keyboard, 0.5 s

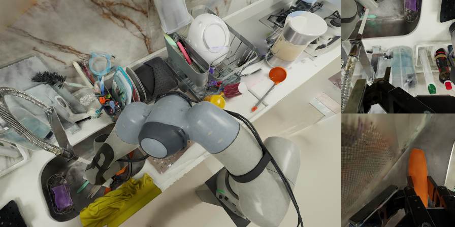R -338 979 43, -12 85 -52, -96 4 28, 26. L -450 420 -57, -29 88 38, -83 -3 -56, 87. Camera 1014, 0 90 44, 100 0 0

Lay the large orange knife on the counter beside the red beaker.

R> d11 r97 w32 i19 q14 j16 x26
